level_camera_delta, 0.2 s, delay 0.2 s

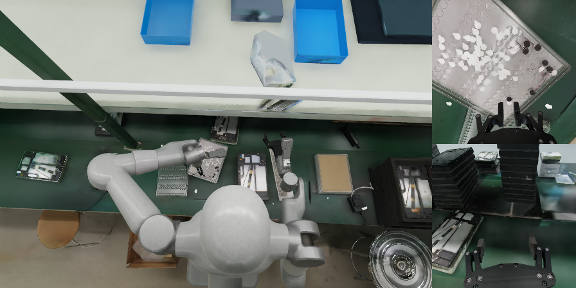R 277 1084 388, -11 29 95, 99 -1 12, 71. L -98 1205 254, 0 100 0, 38 0 -92, 16. Camera 1282, -1 95 30, 100 1 0

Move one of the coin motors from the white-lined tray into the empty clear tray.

L501510498500500500499
